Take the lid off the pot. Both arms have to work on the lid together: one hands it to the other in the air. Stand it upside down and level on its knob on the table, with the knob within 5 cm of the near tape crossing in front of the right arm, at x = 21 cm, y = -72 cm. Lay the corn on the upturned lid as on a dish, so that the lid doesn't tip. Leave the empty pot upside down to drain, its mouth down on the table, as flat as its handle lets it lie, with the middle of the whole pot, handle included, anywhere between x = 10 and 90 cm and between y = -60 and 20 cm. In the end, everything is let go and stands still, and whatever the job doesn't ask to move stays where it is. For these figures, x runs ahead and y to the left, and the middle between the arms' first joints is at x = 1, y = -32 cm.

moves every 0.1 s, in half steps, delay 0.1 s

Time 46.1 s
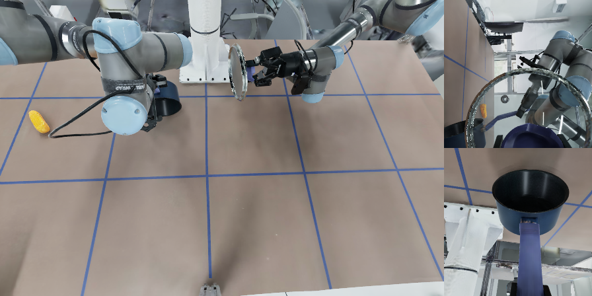C564 R448626371484555582402500481031 L523621378403500474500400500063

R526526354474500496490
R528530354470500495490
R528534354468500495490
R529538352466500494490
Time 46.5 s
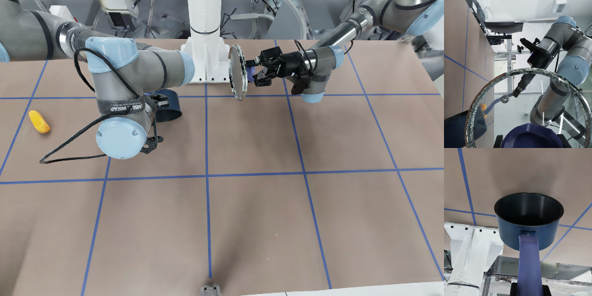C564 R451630354485563576402500481031 L523621378403500474500400500063

R529544350466500494490
R530550345463500492490
R529556341461500493490
R530568337459500491490
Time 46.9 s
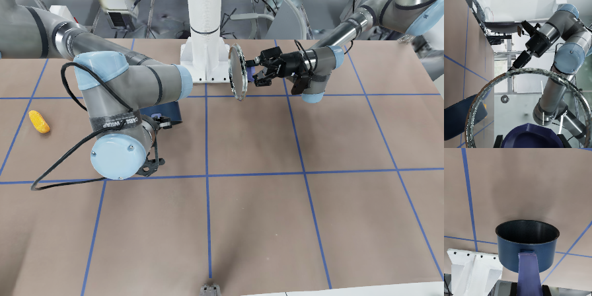C564 R454635336487574566402500481031 L523621378403500474500400500063

R531576335457500491490
R531592335453500490490
R531604335450500489490
R531620341446500490490
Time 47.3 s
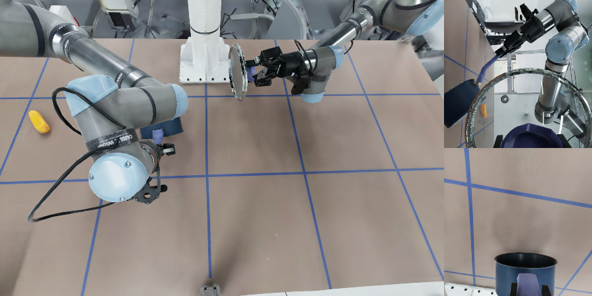C564 R458645317490585552402500481031 L523621378403500474500400500063

R530632345442500489490
R525650361440500487490
R523666378438502488490
R521678395435502486490
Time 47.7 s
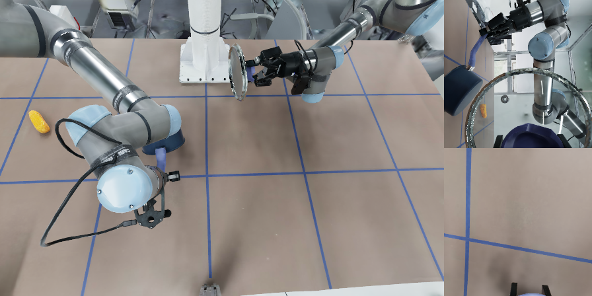C564 R461660298494595531402500481031 L523621378403500474500400500063

R518686410435502486490
R515676431444500488490
R510664446455500490490
R506636464470500493490
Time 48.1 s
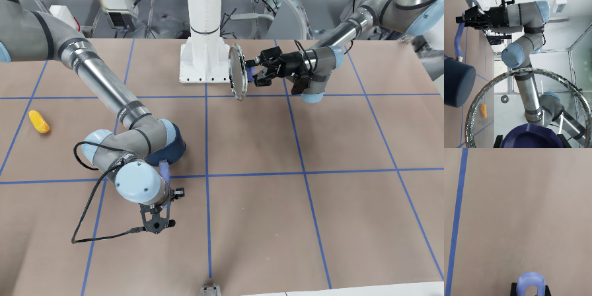C564 R464681287499600505402500481031 L523621378403500474500400500063

R503614477483500496490
R501578487491500498490
R504548493
R503524497
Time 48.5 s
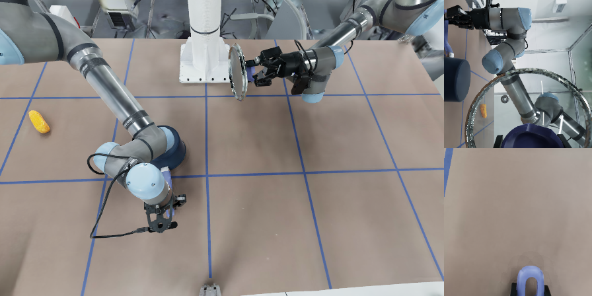C564 R464696283501600496402500481031 L523621378403500474500400500063

R504512499
R504504499
hold
hold
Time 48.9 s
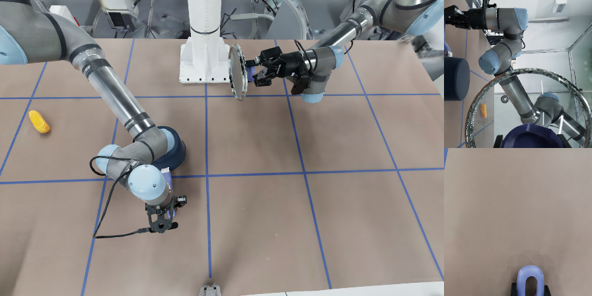C564 R464698283501600495402500481031 L523621378403500474500400500063

hold
hold
hold
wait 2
R498500500500500500527
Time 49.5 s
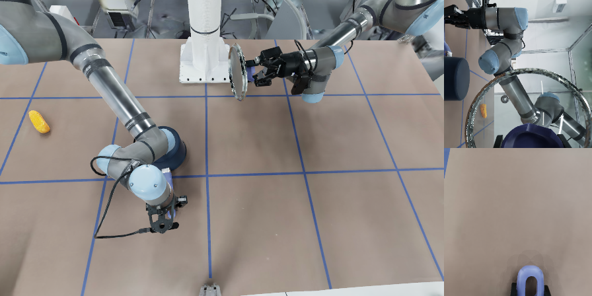C564 R464698283501600495402500481031 L523621378403500474500400500063

R498500500500500500527
R498500500500500500527
R498502500500500500527
R496502501500502500525
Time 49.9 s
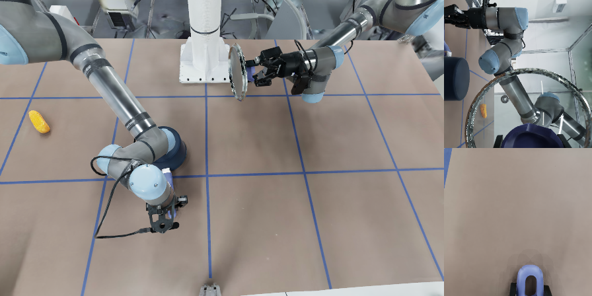C564 R465698283501600495402500481040 L523621378403500474500400500063

R496504501500502500511
R496502501
hold
hold
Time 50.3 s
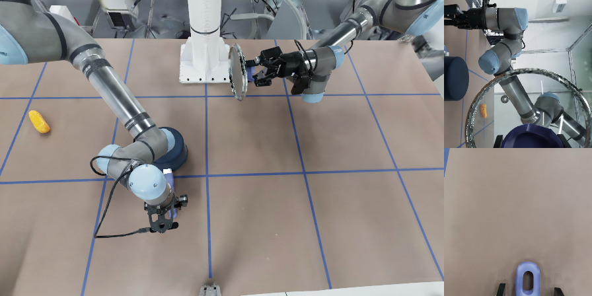C564 R464698283501600495402500481058 L523621378403500474500400500063

hold
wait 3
R502468500
R500436502
R496384511
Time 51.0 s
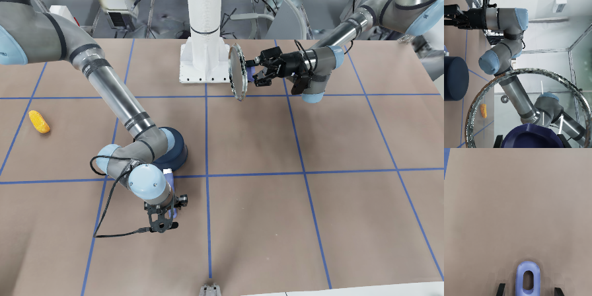C564 R465697283501600495402500482058 L523621378403500474500400500063

R493340516
R488314538501498498500
R483300557503498493500
R477302585506496488500
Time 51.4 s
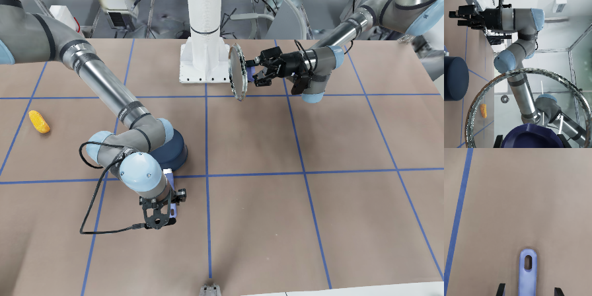C564 R464681285502600495402501481058 L523621378403500474500400500063

R472308609507496486500
R468316629506496482500
R465322640508496482500
R464326646508496480500
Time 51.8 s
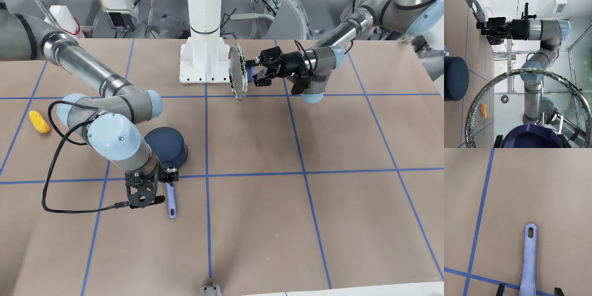C564 R462658297507600497402507480058 L523621378403500474500400500063

R463328650508496480500
R463328650508496480495
R463330652508496480495
R463330652508496480495
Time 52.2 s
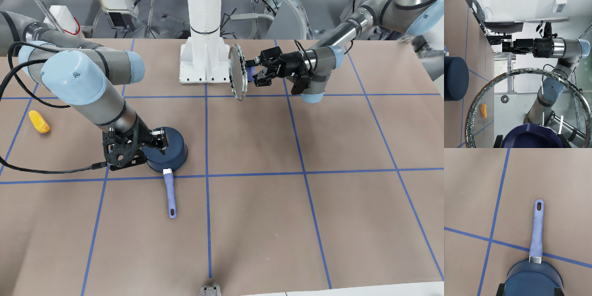C564 R458637315516599501404516478058 L523621378403500474500400500063

R465330652507496478490
R465330652507494478500 L461500491
R465330652509494477500 L420500482
R465332652510494479500 L363502468
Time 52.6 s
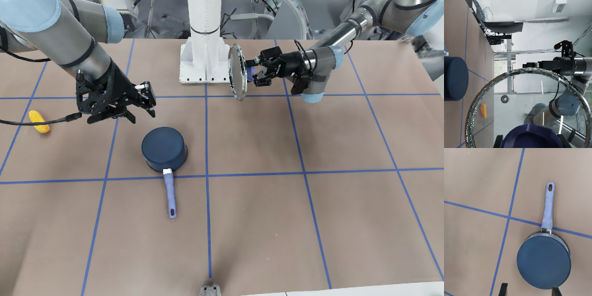C564 R454617333525597504406525477051 L522621377403500474500400500063

R465332650510496479500 L322502457
R466348637508496482500 L291502450
R469362624506496482500 L274500448
R478402589503498487500 L264500446
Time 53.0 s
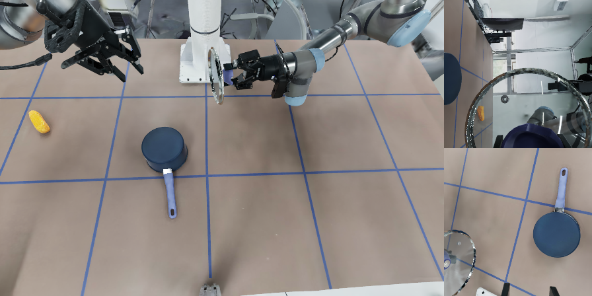C564 R450597350533594508409534476048 L503621373403500474500400500063

R484436557502498491500 L259498445
R491464531 L277498449
R495482515 L294498453
R497492507 L351498467
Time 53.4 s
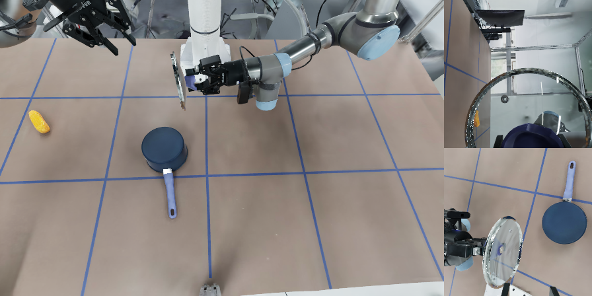C564 R448587359537592510411538476048 L476621366403500474500400500063

R499496502 L402498477
L446498488
L472500494
L487500497
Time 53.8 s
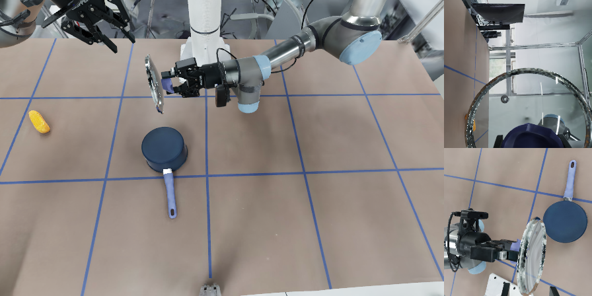C564 R448587360537592510411538476048 L461621363403500474500400500063

L493500497
hold
hold
hold
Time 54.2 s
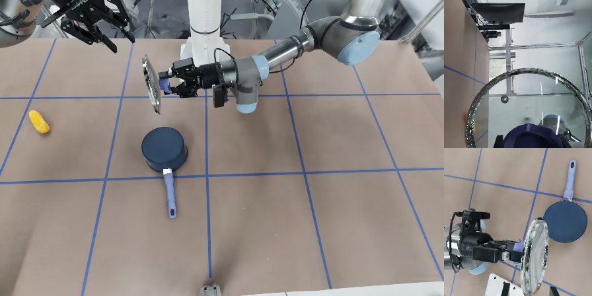C564 R448587360537592510411538476048 L460621363403500474500400500063

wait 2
R513528501
R526554504
R539586507
R547610510
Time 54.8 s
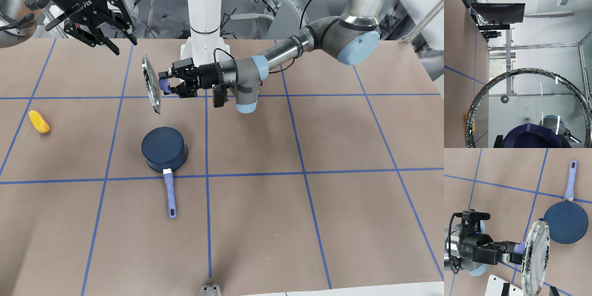C564 R449589359537592510411538475048 L460621363403500474500400500063

R546612512
R544606512
R531578509500500500460
R518552508500500500460
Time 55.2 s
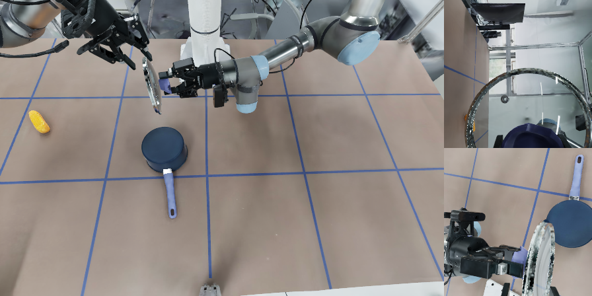C564 R455601360537592510411538475048 L460621363403500474500400500063

R509530504500500500460
R503516503
R500508502502502501462
R500504502502502501476
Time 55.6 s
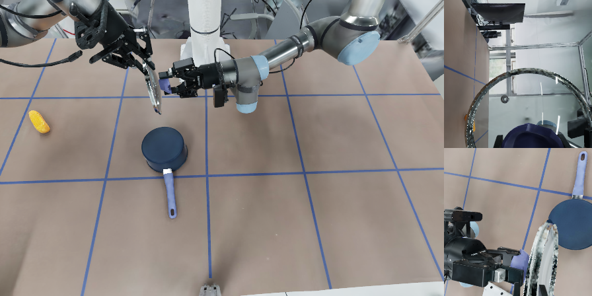C564 R457606361537592510411538475020 L460621363403500474500400500063

R499504502502502501483
R499502502502500501483
R500502502500500500483
R500500500
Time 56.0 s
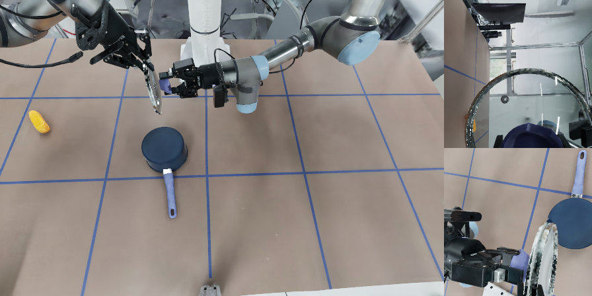C564 R457606361537592510411538476017 L460621363403501474499400500063

hold
hold
hold
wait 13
L498496500500500502525
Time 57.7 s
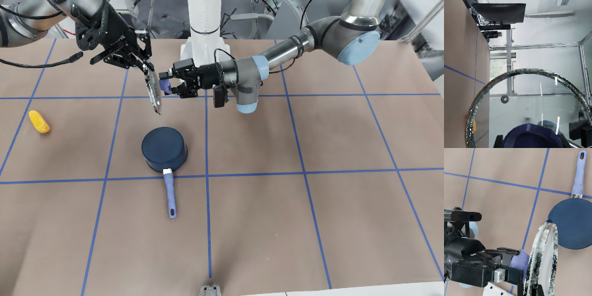C564 R457606361537592510411538476017 L460621363403501474499400500063

L498496500500500502525
L498496500500500502525
L498498500500500502525
L498500500500500500520
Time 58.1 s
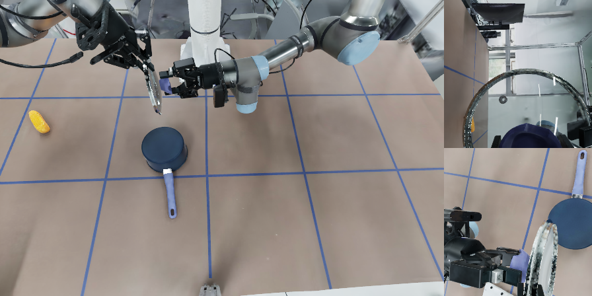C564 R457607361537592510411538476017 L460621363403499474500400500075

L500506502501500498505
L502508501
L502508501
L502506501
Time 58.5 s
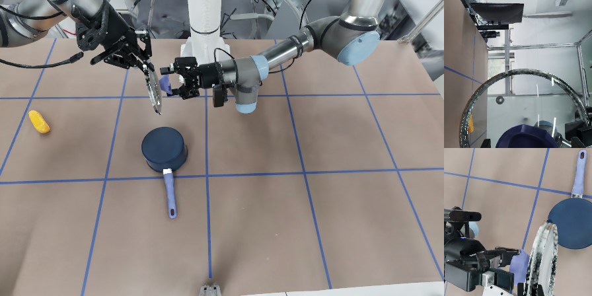C564 R457607361537592510411538476017 L460620363403499474501400500088

L502506501
hold
hold
hold
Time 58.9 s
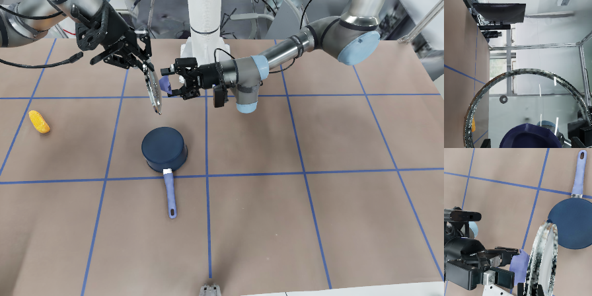C564 R457607361537592510411538476017 L460621363403500474500400500088

L533498509
L566498518
R468510495502502501490 L618498524502502489500
R438520488503504503490 L663500528503502479500
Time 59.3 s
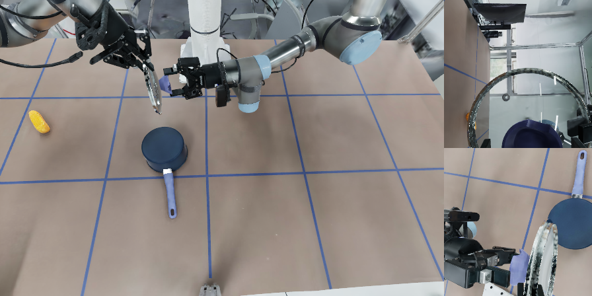C564 R457606361537592510411538476017 L463621364403501474499400499088

R403548500511516522490 L697502518506506455500
R382572513521528538490 L716506511508508437500
R380592532529542555490 L729508504512510419500
R385604545536550566490 L736508499514512409500
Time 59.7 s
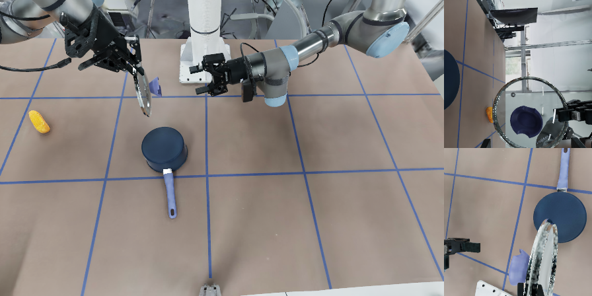C564 R447611361531594512407533482017 L485622367404516477484401498088

R395610559539556571490 L739508496517512404500
R402610564540558575490 L743508495516512400500
R405612567540558577490 L746508496518512399500
R407610569540560577490 L746506496518512399500
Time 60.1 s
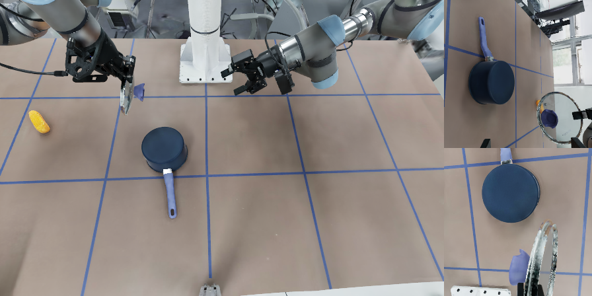C564 R434624367507597523400506507017 L513624366417554483446416495088

R410610570540560577490 L746504496518512399500
R410608570541560579490 L746504496520512399500
R411608570543560578490 L726502499518512408500
R411608570543560578490 L709502499517512414500
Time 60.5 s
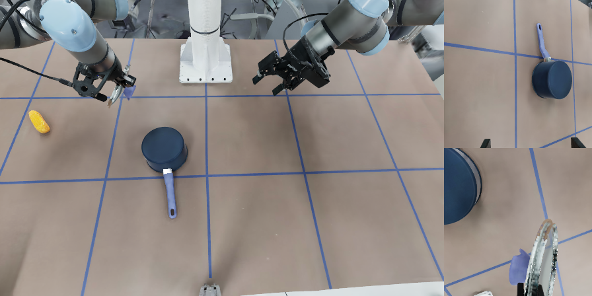C564 R423637375485590540409472530017 L541626365446584491416446493088

R411608570543560578490 L661500502512508436500
R414608571542560576490 L610496503509506457500
R414608571540560577490 L564494502505504476500
R414608571541560579490 L531494501502502489500
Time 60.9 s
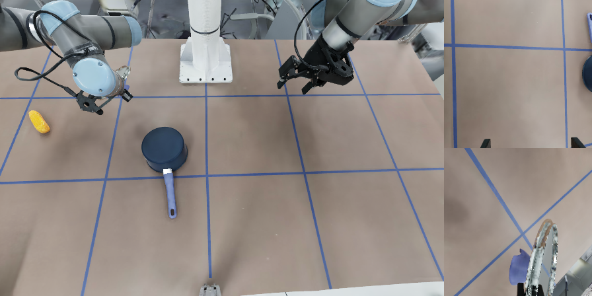C564 R412650383471574561432439542017 L561627365472596498404472494088

R413612569541560579490 L514496497
R413616569543560578490 L505496497
R429628557535548564490 L501496496
R443640546528538551490 L499498496
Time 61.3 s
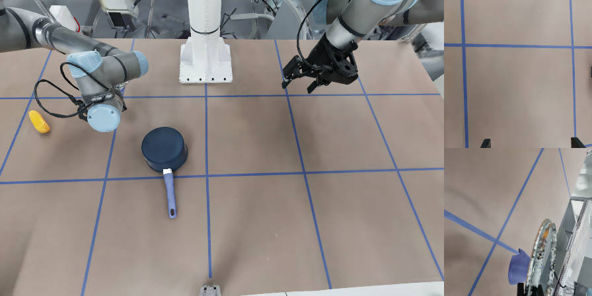C564 R402663391468552579466416542017 L564626365476597499403476495088

R462638531518524533490
R476634520511514520490
R486610511505508511490
R494588508503504505490
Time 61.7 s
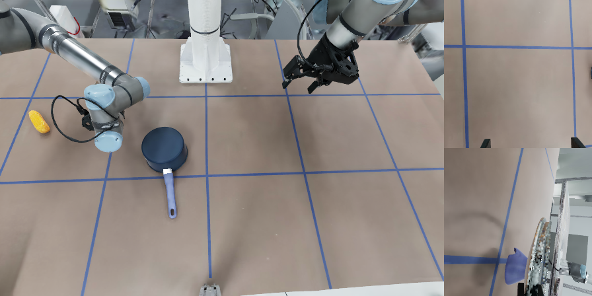C564 R397680395471540587486408537016 L564626365476597498403475495088

R497560505
R499536504
R500522502
R500512502
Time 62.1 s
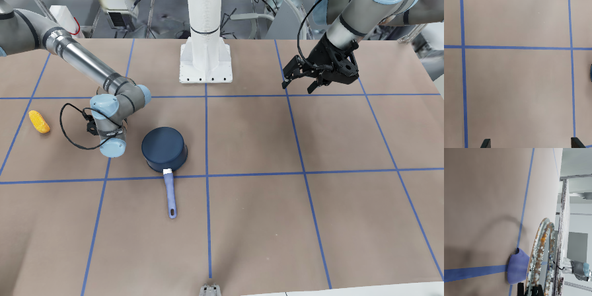C564 R396688395472538588488408536016 L564626364475597498403475495088

R500508502
R500504502
R501504504
hold
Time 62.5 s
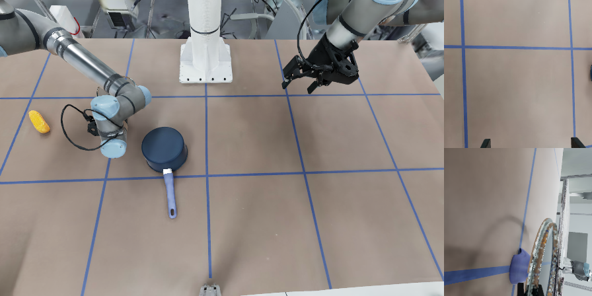C564 R396689395472538588488408536017 L564626365475597498403475495088

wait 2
R500502502500500500521
R500502502500500500522
R500502502500500500522
R500502502500500500521
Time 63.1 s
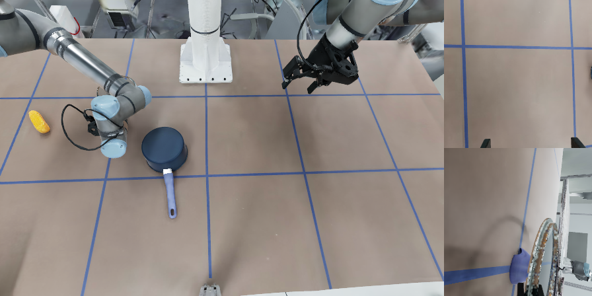C564 R397689395472538588488408536018 L564626365475597498403475495088

R499500502500498500518
hold
hold
hold
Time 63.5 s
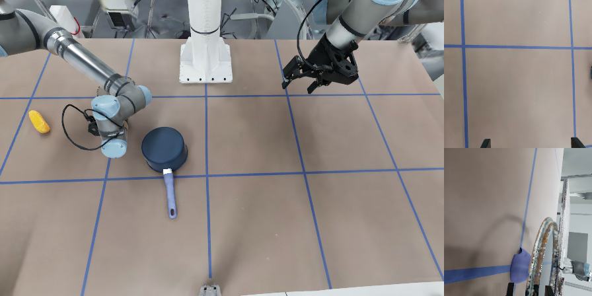C564 R397689395472538588488408536038 L564626365475597499403475495088

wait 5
R510488471
R518474445
R505456417490508502500
R488444396481516506500
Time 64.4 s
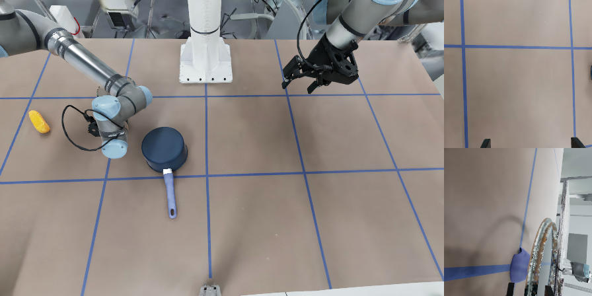C564 R397688393471538588488408536038 L564626365475597498403475495088

R439444407463532511507
R394446422448546514507
R357452441434556517512
R335454454426562519512
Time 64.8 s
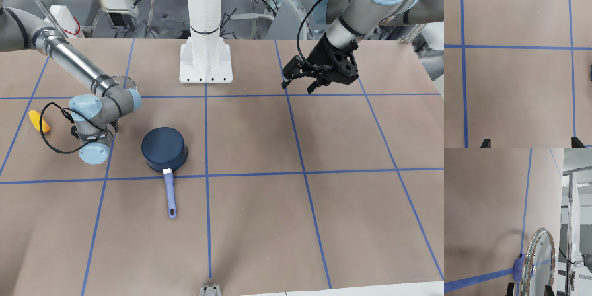C564 R391682382479549585496413549040 L564626365475597498403475495088

R325454461423566520512
R319452464422566518510
R318452466420568519511
R318450466420568519509
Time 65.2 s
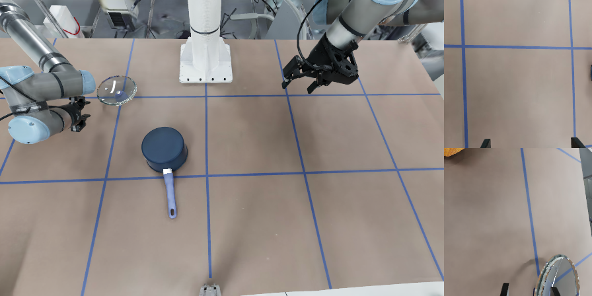C564 R370677377494572569518433572051 L564626365475597498403475495088

R318450466420568519511
R315450465420568519509
R315450465420568519511
R313452463420568519510
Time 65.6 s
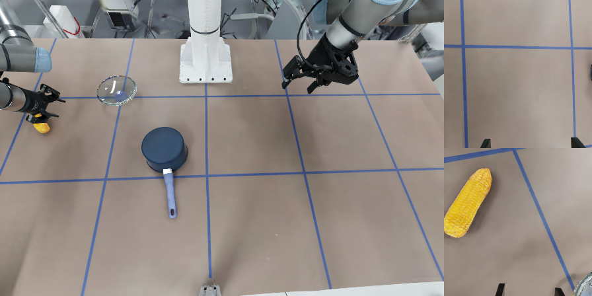C564 R348672372502591542544462581060 L564626365475597498403475495088

R328454466426562517510
R341458469432556516508
R386468479451542511505
R427478486467528508500
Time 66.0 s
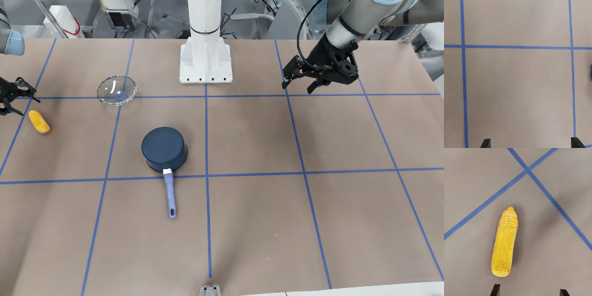C564 R327667368502599511566491574070 L564626365475597498403475495088

R459486493482516502500
R481492496490508502500
R491496498
R496498499
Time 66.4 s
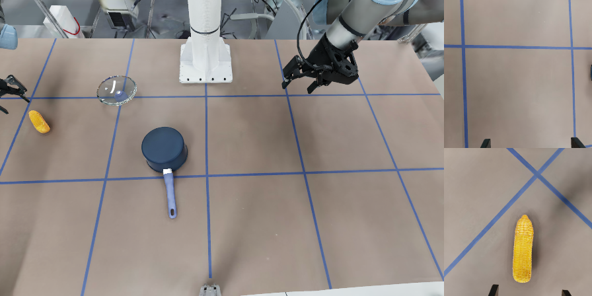C564 R320665367500600501573500568072 L564626365475597498403475495088

hold
hold
hold
hold
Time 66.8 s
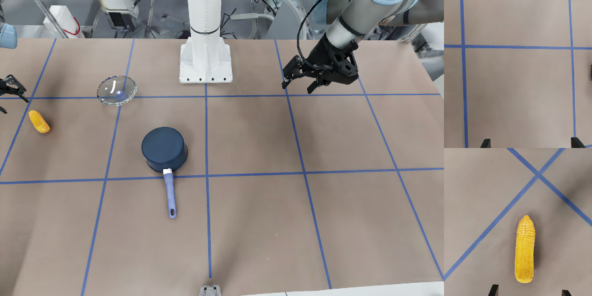C564 R319665367500600500574501568072 L564626365475597498403475495088

R493530506
R486560509502498500500
R477604516502496500500
R468640520
R473648517
R478646513
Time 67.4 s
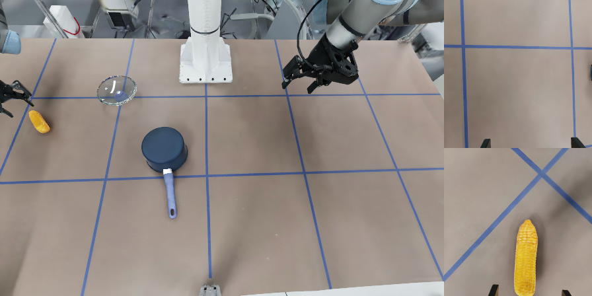C564 R317675368500600500573500569072 L564626365475597498403475495088

R488630509
R493616506
R497584503
R499556502
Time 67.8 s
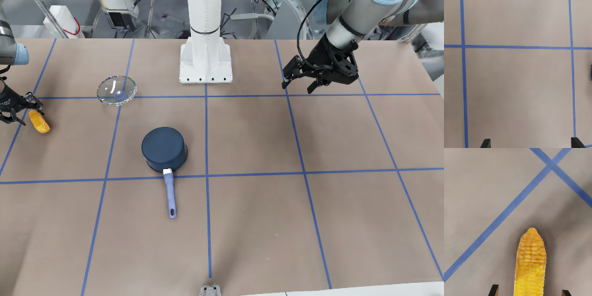C564 R315691369500600500572500569072 L564626365475597498403475495088

R500532500
R500516500
R500508500
R500504500
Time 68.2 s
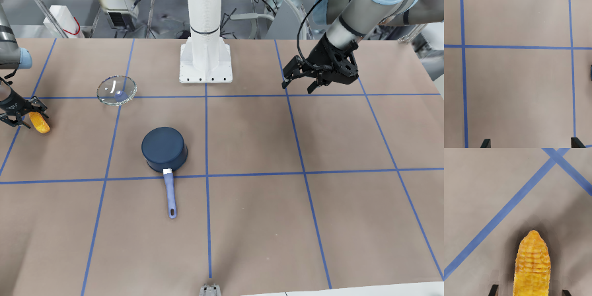C564 R315696370500600500572500569072 L564626365475597498403475495088

hold
hold
hold
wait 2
R500500500500500500460
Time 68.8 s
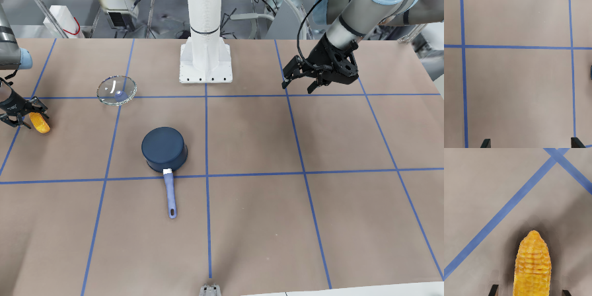C564 R315697370500600500572500569072 L564626365475597498403475495088

R500500500500500500460
R500500500500500500460
hold
R500500500500500500460
